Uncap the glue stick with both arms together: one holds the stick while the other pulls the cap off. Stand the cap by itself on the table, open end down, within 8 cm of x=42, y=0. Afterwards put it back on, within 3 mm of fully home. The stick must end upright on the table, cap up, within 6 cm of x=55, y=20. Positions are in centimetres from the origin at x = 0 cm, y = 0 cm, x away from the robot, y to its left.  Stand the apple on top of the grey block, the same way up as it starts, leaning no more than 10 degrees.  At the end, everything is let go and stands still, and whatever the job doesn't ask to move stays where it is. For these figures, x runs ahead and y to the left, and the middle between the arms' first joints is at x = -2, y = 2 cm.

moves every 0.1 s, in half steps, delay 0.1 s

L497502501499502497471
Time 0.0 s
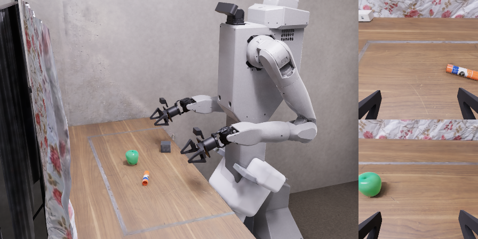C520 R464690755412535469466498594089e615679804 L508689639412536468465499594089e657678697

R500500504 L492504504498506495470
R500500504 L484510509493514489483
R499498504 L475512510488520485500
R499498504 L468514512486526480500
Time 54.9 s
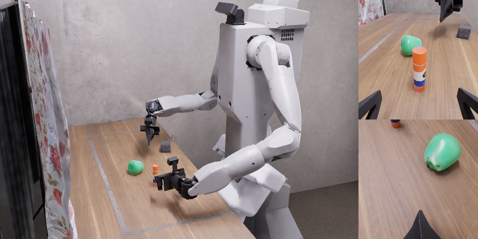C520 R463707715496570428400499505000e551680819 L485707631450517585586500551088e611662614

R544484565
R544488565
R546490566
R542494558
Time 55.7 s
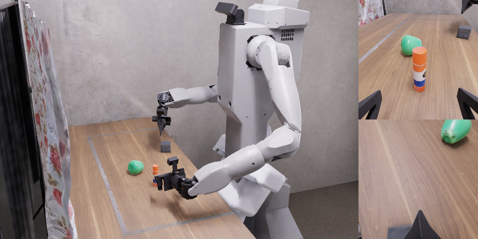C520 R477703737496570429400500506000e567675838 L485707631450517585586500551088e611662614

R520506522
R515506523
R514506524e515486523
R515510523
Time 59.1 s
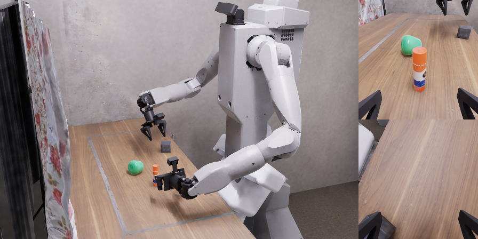C520 R473703722538583458425500434089e522664828 L485707631450517585586500551088e611662614

R456486439508448514500e398456424
R454486438508446514500e400454418
R454486438506446513500e403450415
R453484436506446513500e408448413
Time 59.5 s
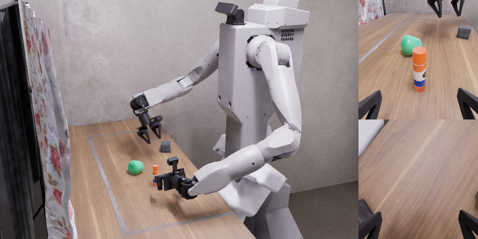C520 R469703714543586474448500415089e507658817 L485707631450517585586500551088e611662614

R453484436505446515500e415446411
R456484435503446516500e424446412
R458484435501448515500e431446415
R459484438501450515500e441448418
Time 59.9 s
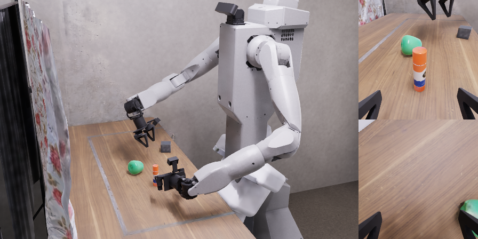C520 R464704705542590489477499403089e496651804 L485707631450517585586500551088e611662614

R462482441501454513500e448450421
R465482445500460513500
R470486448501464513500
R475496452506464513500e467454433
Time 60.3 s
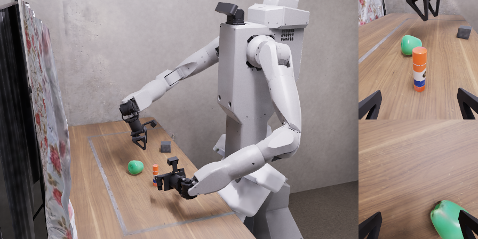C520 R457702695536593502507499400089e488643790 L485707631450517585586500551088e611662614

R479504454510464514500e466446430
R473502452509462516500
R463490444508464520500
R471492445508466518500e481452423
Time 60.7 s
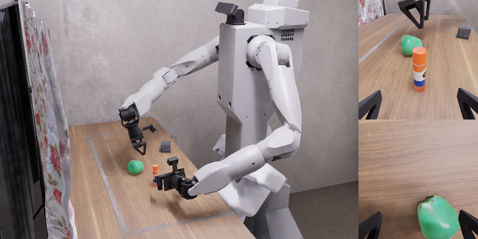C520 R453704687524596516531508405089e484636777 L485707631450517585586500551088e611662614

R482504455512468515500e482450432
R480500461508472514500
R477490464504478512500
R487492476502488507500e488460470
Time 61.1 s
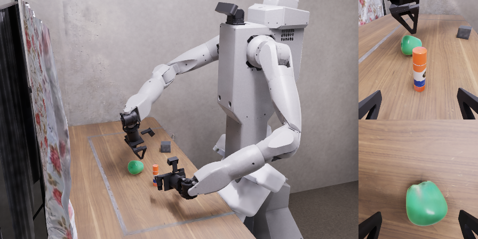C520 R450707682512596525547517413089e482630767 L485707631450517585586500551088e611662614

R491498484504492506500e486458474
R483492487504490508500
R480486480503488510500
R490494481504488506500
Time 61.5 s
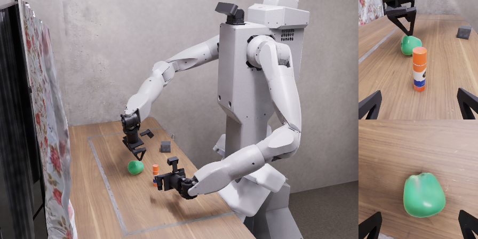C520 R448707679506596528552521417089e481626762 L485707631450517585586500551088e611662614

R495500483503492503500
R497502486502492505500
R493500489502492505500e499488485
R496500492501494503500e498486489
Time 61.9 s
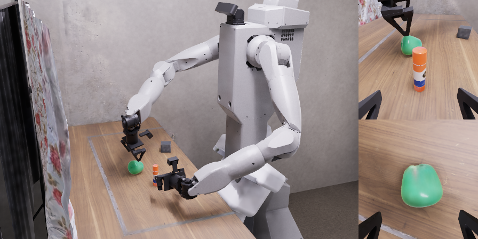C520 R447707677501595530557524421089e482625758 L485707631450517585586500551088e611662614

R496494494
R496490494
R497492497
R499496497
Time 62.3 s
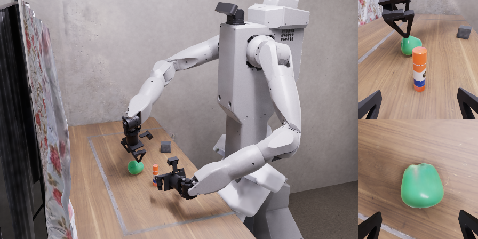C520 R447708676500595531558526423089e481624757 L485707631450517585586500551088e611662614

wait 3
R500506500502498501500
R500514500502496501500
R504530501504492501500
R504544506504490501500
R498548510505490504500
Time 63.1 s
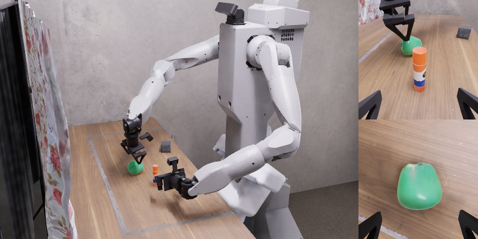C520 R447712677499595532561526425089e481622755 L485707631450517585586500551088e611662614

R490536503502494505500
R491538507
R500550517
R506542517
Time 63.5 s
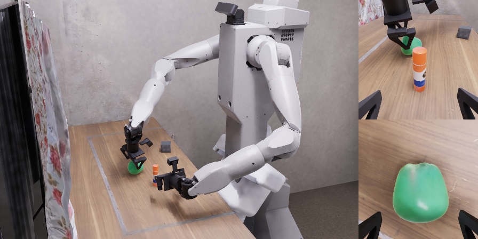C520 R445719677494594532562529427089e482621752 L485707631450517585586500551088e611662614

R505532515
R501524509
R495514507501498498495
R498508506501498496495
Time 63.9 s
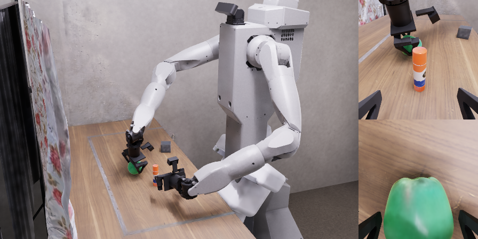C520 R446725680494594533562529427088e483624753 L485707631450517585586500551088e611662614

R500504504501500496490
R500504504503500497490
R500504504503500497490
R501504503501500496490
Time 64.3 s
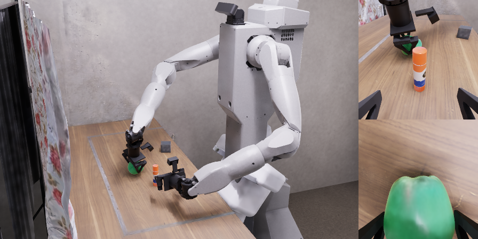C520 R446725680494594533562529427075e483624753 L485707631450517585586500551088e611662614

R501504503501498496490
R499502502501498498490
R502502501501498496495
R502502501501500496495
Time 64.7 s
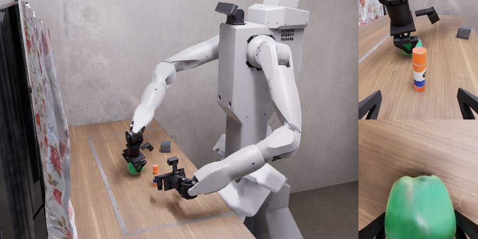C520 R446725680494594533562529427073e483624753 L485707631450517585586500551088e611662614

R502490501501500496495
R500476500501498498505
R496466499
R489458500
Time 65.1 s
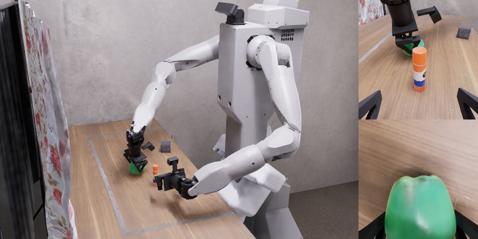C520 R448724680496594533563528428073e483624753 L485707631450517585586500551088e611662614

R484468503
R489484500
R493494502
R497498501
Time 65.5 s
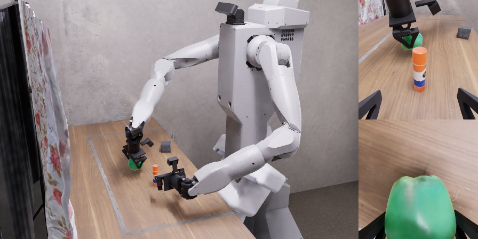C520 R446719680496594533563528428073e481621755 L485707631450517585586500551088e611662614

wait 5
R502494507497500503500
R506488513493500506500
R512474530485500512500e481510591
R510458542479500518500e480516625
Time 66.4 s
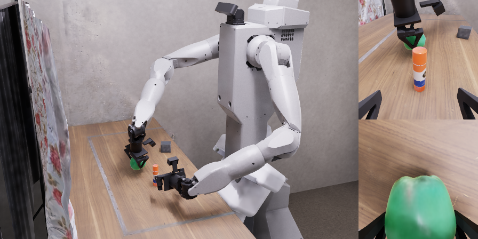C520 R449718681492595529563527428073e479621762 L485707631450517585586500551088e611662614

R521448563473500522500e483518662
R532446582467498526500e492518685
R543442592464498529500e505522700
R546428594458498534500e520524712
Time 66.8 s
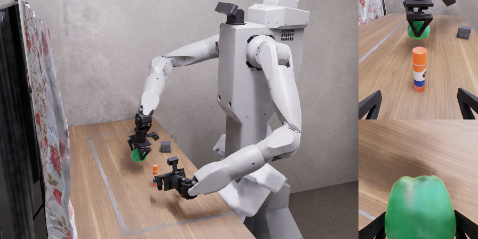C520 R451711687482597517561525425073e477622779 L485707631450517585586500551088e611662614

R548424596453498536500e535528713
R550426602452498538500e548528716
R545438591459498532500e551528685
R551454598459498532500e566530686
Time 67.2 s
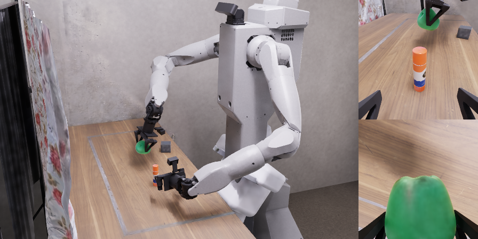C520 R455703697468595501559521422073e479625801 L485707631450517585586500551088e611662614

R556466604459498532500e575526685
R550478591465498525500e571522654
R551488593465498525500e577516650
R551494593467498526500e584510644
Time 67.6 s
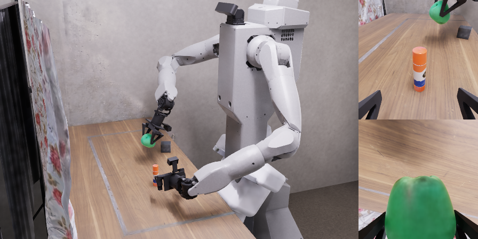C520 R461699708454587483558514420073e488629824 L485707631450517585586500551088e611662614

R543502580473500520500e572506616
R543506580474500518500e575498609
R542508577477500517500
R530508562483500513500
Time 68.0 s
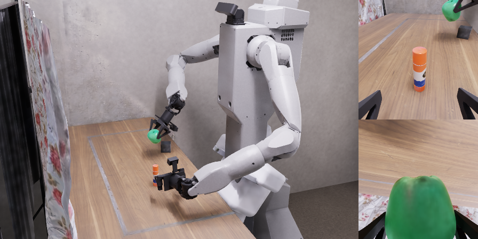C520 R468697722442574466557507418073e501630845 L485707631450517585586500551088e611662614

R531508560483498513500
R530504562479498518500e569488572
R529500553482500515500e563492560
R535514562482500515500e565490560
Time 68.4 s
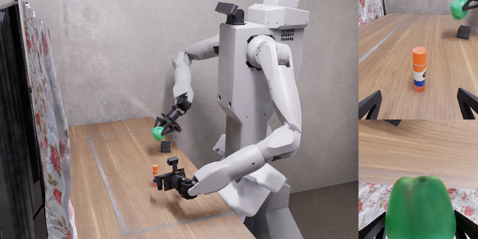C520 R473697732434561456557502418073e511627858 L485707631450517585586500551088e611662614

R540518559483498513500
R532518557486500510500
R518510532492500505500
R508508518493500506500
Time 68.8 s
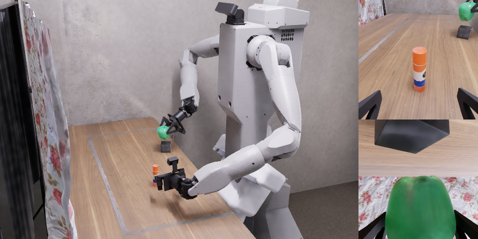C520 R480700742430551450557498418073e521624867 L485707631450517585586500551088e611662614

R505510515493500506500
R509516516493498506500e523506513
R512518515e522506510
R510522514
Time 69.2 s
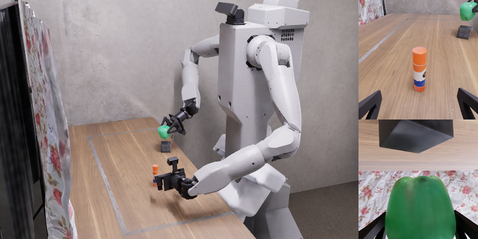C520 R480700744428545447558496419073e523624869 L485707631450517585586500551088e611662614

R504520506
R499516502497500501500
R498514499
R501514496
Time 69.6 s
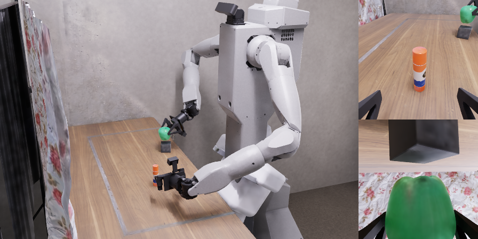C520 R480703747427544447557496418073e525625869 L485707631450517585586500551088e611662614

R502514494
R502508494
R501504496
R501502496
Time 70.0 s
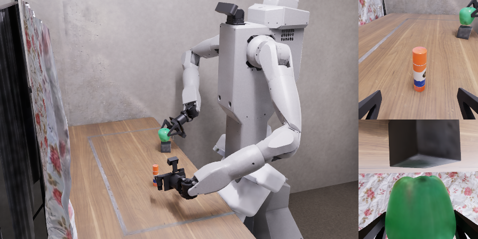C520 R480705746427544447557496418073e525626869 L485707631450517585586500551088e611662614

R501502496
hold
hold
hold
hold
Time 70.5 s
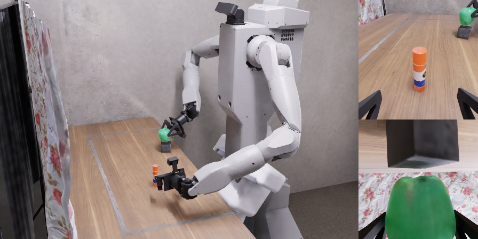C520 R480705746427544447558496418073e525626869 L485707631450517585586500551088e611662614

hold
R502502501
R502506501
R505514504499500502500
R507518505497500503500
R507518505
R506514502
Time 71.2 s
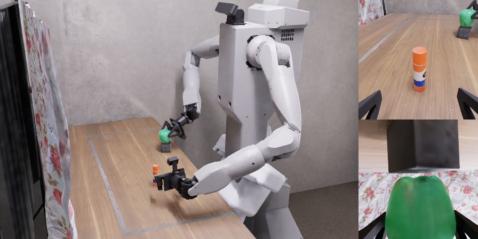C520 R481707747427541446558495418073e525627868 L485707631450517585586500551088e611662614

R502506501500500500518
R504506501500500500518
R503506503502500501513
R501504503
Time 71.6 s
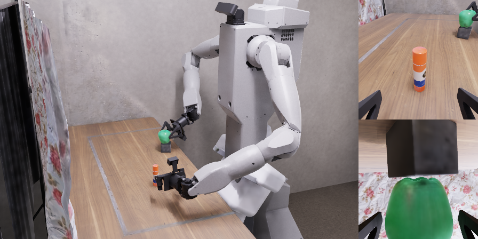C520 R481708746427541446558496419088e525628868 L485707631450517585586500551088e611662614

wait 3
R507496505
R512490509
R527478520
R538468531
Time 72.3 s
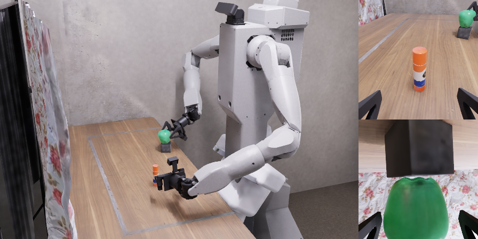C520 R483707747427541445558496419089e526627869 L485707631450517585586500551088e611662614

R549460541
R553454547
R551456542
R545462540
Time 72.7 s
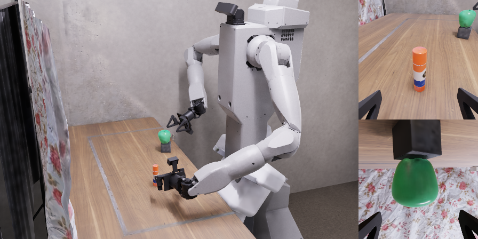C520 R492699753427541445558496419089e530619875 L485707631450517585586500551088e611662614

R530472528e527466525
R520480520e523476519
R514494514
R512500507
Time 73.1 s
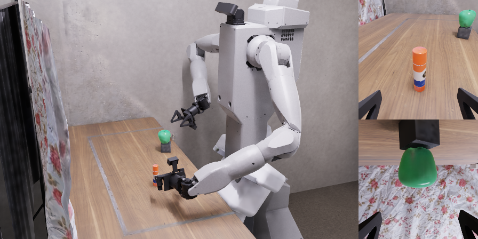C520 R497694758426540446558496419089e534614879 L485707631450517585586500551088e611662614

R503500503
hold
R498496499
R498496499
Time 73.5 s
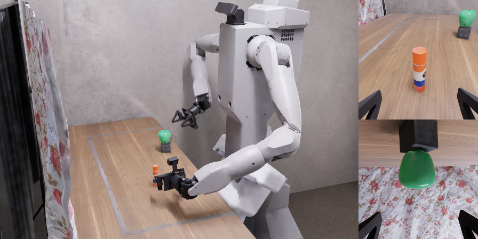C520 R498695759427541446558496419089e535613879 L485707631450517585586500551088e611662614

hold
hold
hold
hold
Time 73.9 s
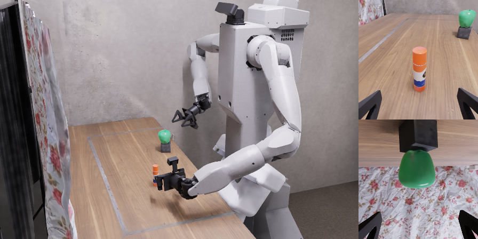C520 R498695759427541446558496419089e535613879 L485707631450517585586500551088e611662614

hold
hold
hold
hold
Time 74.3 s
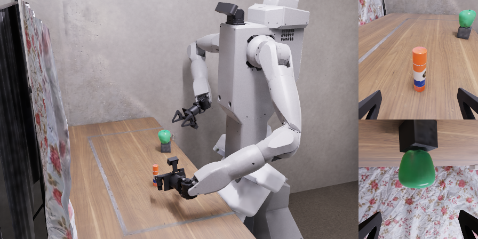C520 R498695759427541446558496419089e535613879 L485707631450517585586500551088e611662614

hold
hold
hold
hold
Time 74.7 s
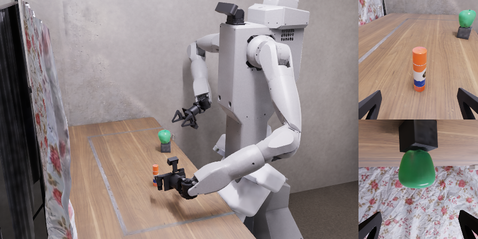C520 R498695759427541446558496419089e535613879 L485707631450517585586500551088e611662614

done
